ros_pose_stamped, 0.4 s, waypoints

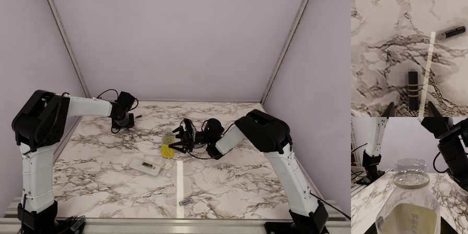R 305 24 114, -19 98 8, 98 19 0, 60. L 473 263 42, 55 12 -83, 20 -98 -1, 36. Camera -160 8 636, 76 -1 -65, 0 -100 2
right_pose: {position: {x: 0.3054, y: 0.0236, z: 0.1143}, orientation: {x: -0.429, y: -0.524, z: -0.468, w: 0.568}}
right_gripper: {position: 0.0600}
left_pose: {position: {x: 0.4727, y: 0.2627, z: 0.0417}, orientation: {x: -0.951, y: -0.096, z: -0.291, w: 0.034}}
left_gripper: {position: 0.0361}

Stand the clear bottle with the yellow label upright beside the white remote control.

right_pose: {position: {x: 0.3063, y: 0.0227, z: 0.1030}, orientation: {x: -0.430, y: -0.524, z: -0.470, w: 0.566}}
right_gripper: {position: 0.0466}
left_pose: {position: {x: 0.4762, y: 0.2598, z: 0.0245}, orientation: {x: -0.952, y: -0.097, z: -0.290, w: 0.031}}
left_gripper: {position: 0.0293}
